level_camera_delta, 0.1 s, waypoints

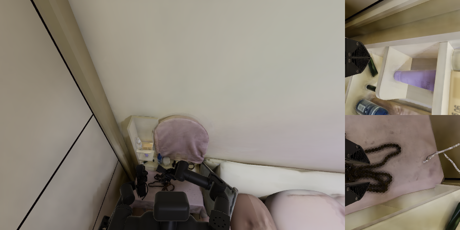R -54 1272 455, -45 88 14, 31 0 95, 33. L -205 1113 483, -16 54 82, 98 -1 20, 0. Camera 1339, 3 72 69, 100 -4 0

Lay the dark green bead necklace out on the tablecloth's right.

R494518499500499499501 L500500500500500500499
